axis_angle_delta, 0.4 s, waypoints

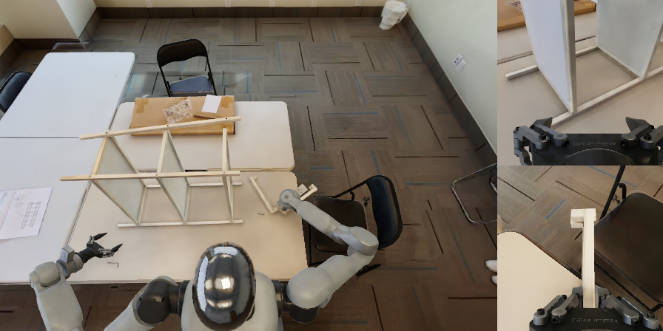R 547 -347 35, 37 -35 -86, -80 -60 -10, 17. L 298 576 150, 69 -42 -59, -51 -86 2, 102. Camera -97 -46 1387, 55 -1 -84, -1 -100 1

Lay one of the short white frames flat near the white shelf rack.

right position: -0.2 0.1 2.8; rotation: -0.25 0.07 0.96 0.4; gripper: 0.0
